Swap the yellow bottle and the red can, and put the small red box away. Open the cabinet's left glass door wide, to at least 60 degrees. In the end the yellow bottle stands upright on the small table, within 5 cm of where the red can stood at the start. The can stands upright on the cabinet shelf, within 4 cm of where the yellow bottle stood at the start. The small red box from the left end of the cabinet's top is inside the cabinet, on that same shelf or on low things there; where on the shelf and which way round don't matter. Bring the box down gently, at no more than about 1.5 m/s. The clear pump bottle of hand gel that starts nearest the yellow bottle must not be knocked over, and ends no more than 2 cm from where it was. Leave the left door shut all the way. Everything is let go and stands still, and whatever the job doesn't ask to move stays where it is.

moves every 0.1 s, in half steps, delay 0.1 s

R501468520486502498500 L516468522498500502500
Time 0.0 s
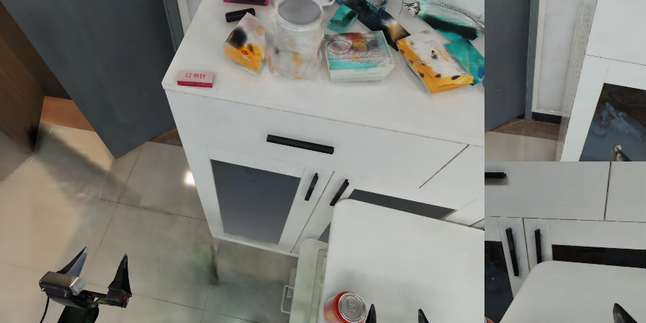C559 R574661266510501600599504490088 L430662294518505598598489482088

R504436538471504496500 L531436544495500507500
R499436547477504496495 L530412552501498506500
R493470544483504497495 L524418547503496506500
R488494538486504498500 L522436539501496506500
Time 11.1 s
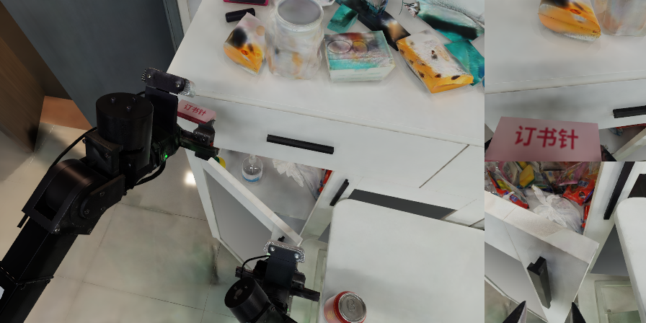C559 R525674294524555580596499473030 L480606339535545582592500460070

R552474482484458501495
R546484507488454500500
R543496528492452499500
R535502543496452499500
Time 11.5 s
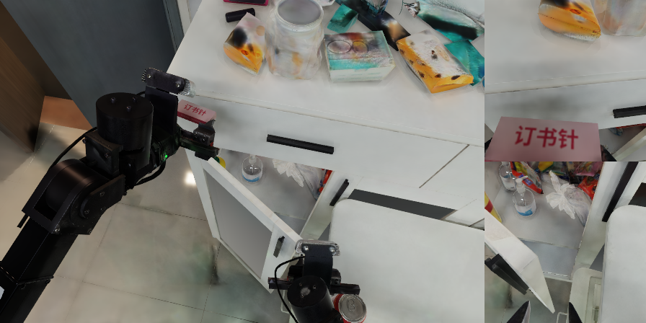C559 R538670293505562578600499495025 L480606339535545582592500460070

R530500552502452500500
R507508558504450501500
R486514563506448501500
R461518563509452503500
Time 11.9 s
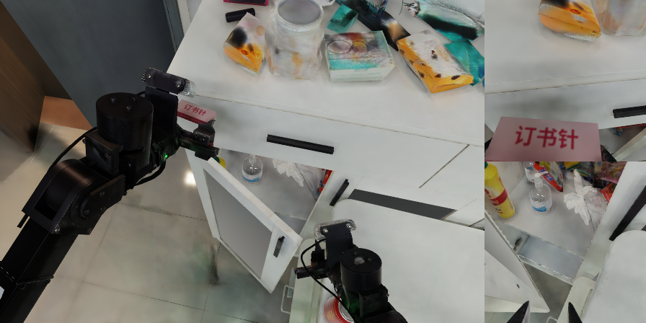C559 R545673303484564575598500521025 L480606339535545582592500460070

R450520558509456503500
R436516528509462505500
R429514499509468505500
R423508472507474505500
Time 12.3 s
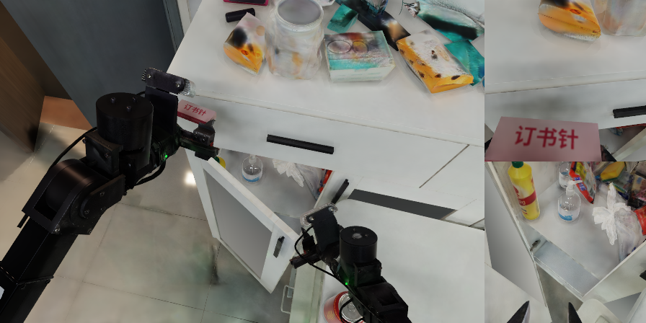C559 R538678312468562572591499541025 L480606339535545582592500460070

R411512451503472506500
R413518439499474506500
R419516438499478506500
R424510443501482506500
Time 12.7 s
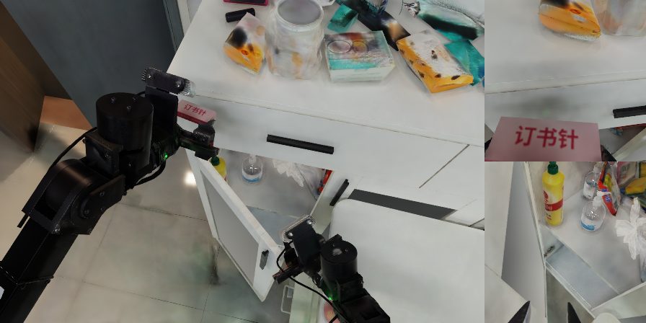C559 R526680305459559570585498552024 L480606339535545582592500460070

R423504449506486509500
R424502453510488511500
R422498456510486511500
R421494458510486513500
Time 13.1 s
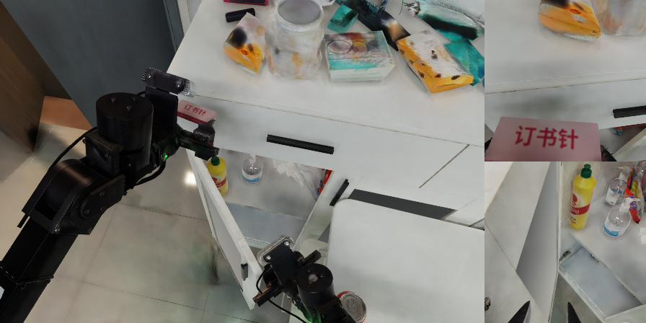C559 R513682296452555569581498558024 L480606339535545582592500460070

R419492464512488514500
R416492469512488514500
R414494469512486514500
R416494471512486514500
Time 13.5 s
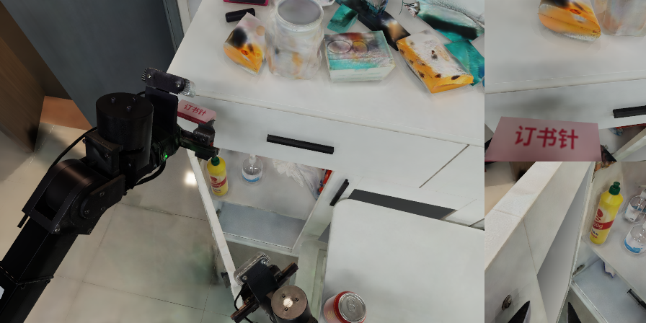C559 R500682289446548569578498562024 L480606339535545582592500460070

R417494473512486514500
R415494477510486515500
R409492478510486515500
R404488479511484517500
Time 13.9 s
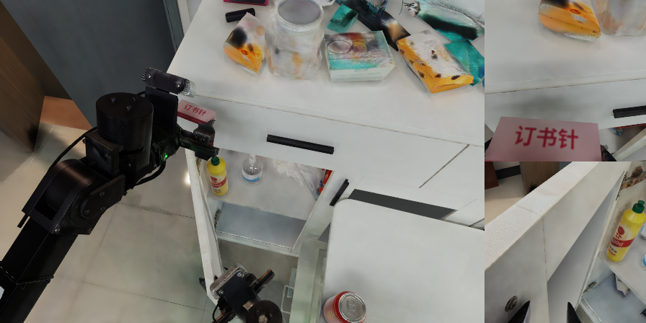C559 R487684286441540570575497566024 L480606339535545582592500460070

R402484481513482516500
R406484482511482517500
R407486488511482517500
R407486490511484517500
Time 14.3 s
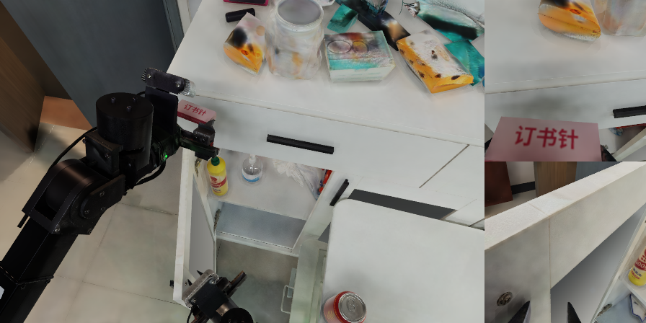C559 R471684285434532568571498570024 L480606339535545582592500460070

R407486490511484517500
R410486494508484513500
R411486498508482511500
R411488500506482509500
